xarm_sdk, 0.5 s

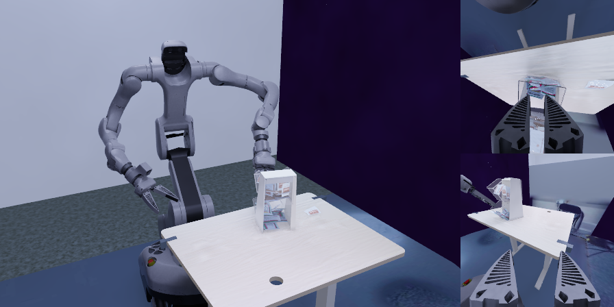R 369 -183 67, 70 54 -47, 61 -79 0, 119. L 466 250 112, 70 -20 -69, 12 98 -17, 36. Base. Camera 1962 -481 893, -88 33 -34, 35 94 0
right.set_servo_cartesian([368.8, -183.2, 66.8, -179.9, -61.7, 37.6])
right.set_gripper_position(844)
left.set_servo_cartesian([465.8, 250.5, 112.2, -166.3, 45.1, -177.2])
left.set_gripper_position(256)
base.move(0.0, 0.0, 0.0)

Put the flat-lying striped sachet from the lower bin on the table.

right.set_gripper_position(848)
left.set_servo_cartesian([471.0, 232.2, 99.2, -167.9, 44.9, -180.2])
left.set_gripper_position(268)
base.move(-0.1, 0.0, 0.0)
